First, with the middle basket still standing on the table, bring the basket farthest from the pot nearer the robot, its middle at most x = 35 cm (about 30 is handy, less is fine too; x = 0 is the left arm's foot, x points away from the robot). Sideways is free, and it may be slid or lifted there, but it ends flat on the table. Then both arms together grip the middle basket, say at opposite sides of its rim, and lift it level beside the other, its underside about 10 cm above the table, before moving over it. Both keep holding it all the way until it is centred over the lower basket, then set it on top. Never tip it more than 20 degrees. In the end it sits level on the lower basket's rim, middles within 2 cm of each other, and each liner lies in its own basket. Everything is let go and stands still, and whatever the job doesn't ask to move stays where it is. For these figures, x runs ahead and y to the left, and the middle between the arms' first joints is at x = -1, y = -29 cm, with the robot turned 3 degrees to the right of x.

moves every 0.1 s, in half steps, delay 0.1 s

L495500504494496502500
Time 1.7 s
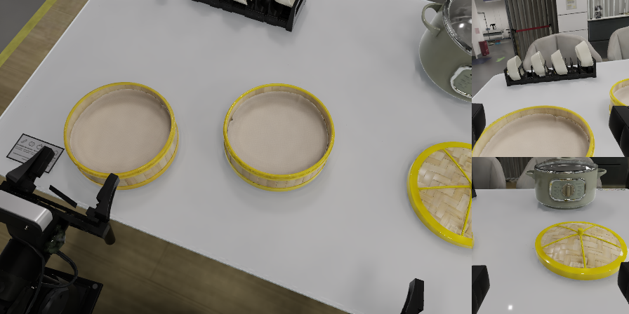C564 R577645268530520593595500470090 L444637314537499593592515463090

L493500509489494506500
L486500515482490510495
L484494521477486512495
L482480526475484513492
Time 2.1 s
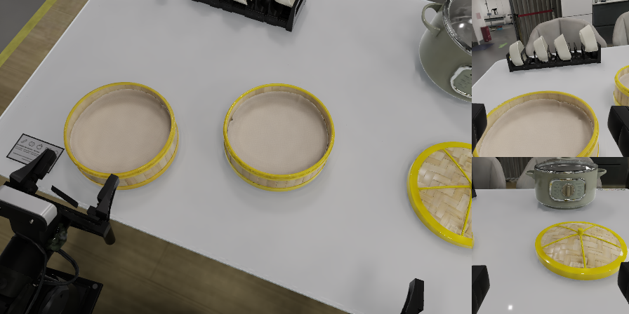C564 R577645268530520593595500470090 L442641315533510594593515465087

L480474528473484514494
L482474532471484514492
L482478534469484513494
L484480538466486512492
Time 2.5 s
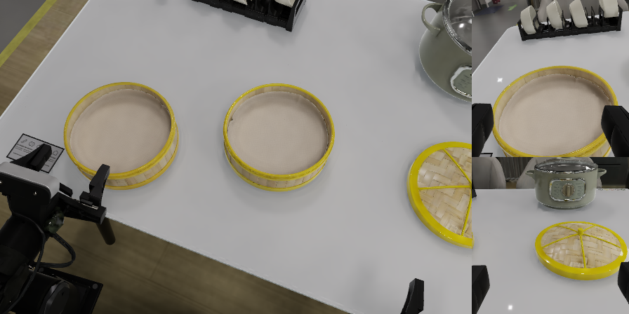C564 R577645268530520593595500470090 L439642319523530593594518471077

L484484540465488510495
L486488543465488508492
L484490546464490506494
L486494550463494504492
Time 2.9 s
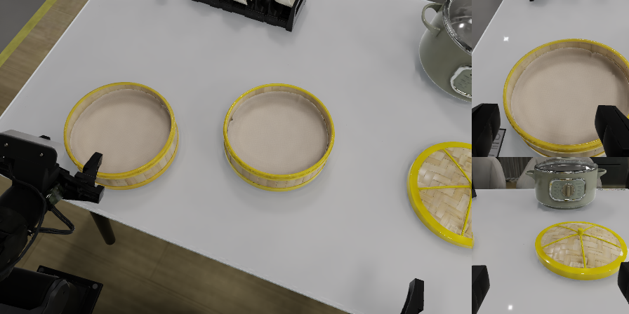C564 R577645268530520593595500470090 L435644324512552584595519474067

L486496551463496503495
L488502557464498500492
L488506562463498498494
L484514567464498496492
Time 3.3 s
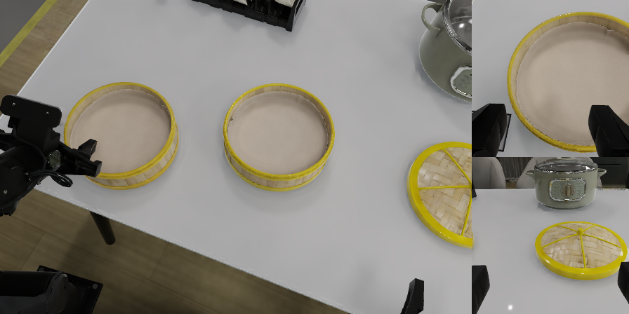C564 R577645268530520593595500470090 L432648332508572569595516473057

L480518571465500491494
L487510553476500492500
L488510551482502491494
L490508548488500489495
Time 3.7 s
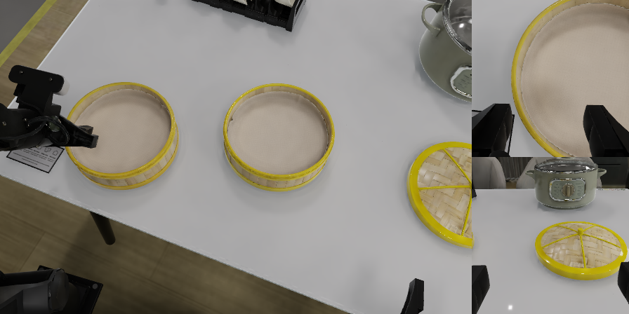C564 R577645268530520593595500470090 L428655342508585553595508471050

L489508546490502489500
L491502541492502490500
L497494533495502491500
L501488527497502492494
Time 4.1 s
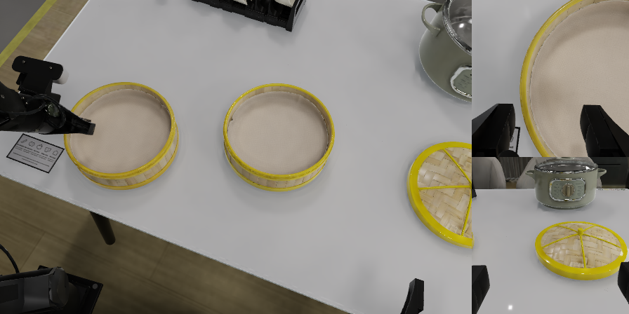C564 R577645268530520593595500470090 L425660348511588546596503471046

L502486523499500492494
L502482518502500493500
L504480518502502493500
L505478520504502494500
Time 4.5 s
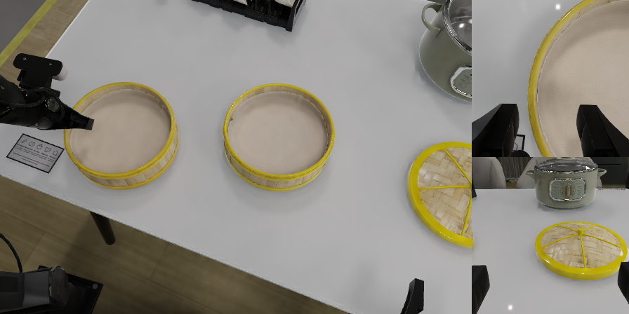C564 R577645268530520593595500470090 L423663351512590543596501471041

L505476520504502494500
L505474520504500494500
L506470517506500494500
L507468514506500494500
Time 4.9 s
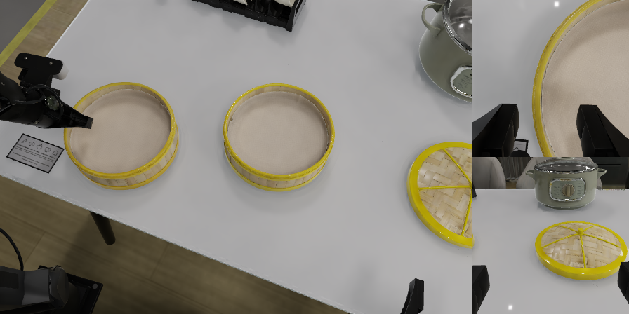C564 R577645268530520593595500470090 L422665352512590541596501471041

L510466511507500495500
L510464511507500495500
L510464509507500495500
L510464509507500495500
